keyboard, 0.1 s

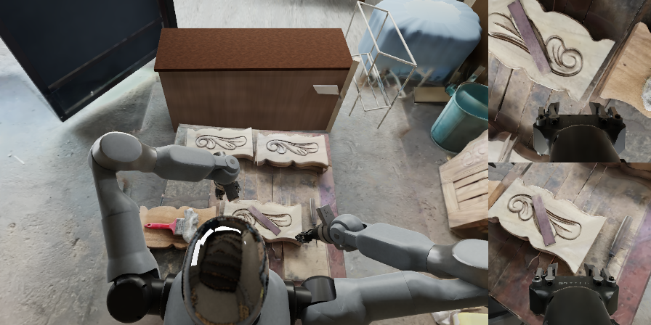R 256 1131 413, -25 92 29, 90 11 43, 53. L -33 1131 576, 5 99 16, -92 11 -37, 60. Camera 1235, 2 83 55, 100 -3 0

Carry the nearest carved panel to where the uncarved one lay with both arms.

esc
